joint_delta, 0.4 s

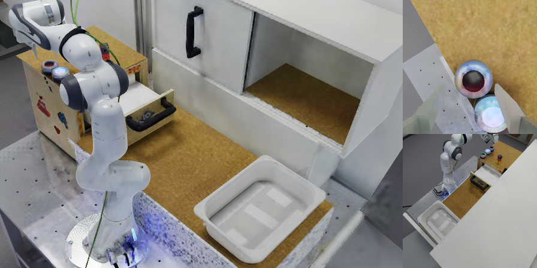R joints 43 6 35 -85 -3 99 62, 595 -148 314, 16 -4 -99, -47 -88 -4, 72. Camera -920 620 1294, 49 -58 -65, -73 -68 5

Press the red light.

R501489500491478500516501
